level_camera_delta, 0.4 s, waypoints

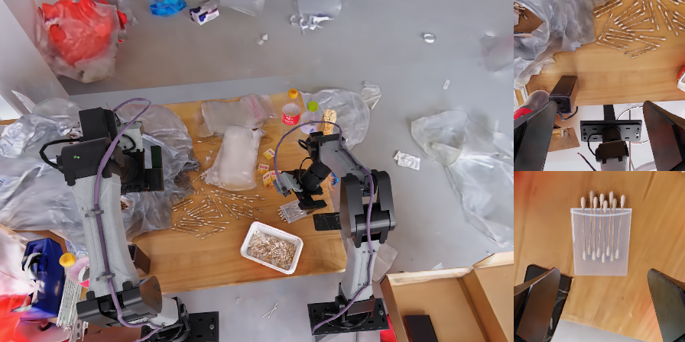R 124 898 476, -46 86 -22, -41 1 91, 87. L -288 648 382, -2 89 46, 100 -1 7, 87. Camera 953, -2 84 55, 100 2 0

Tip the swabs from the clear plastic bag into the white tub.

R502551499500501498500 L500500500
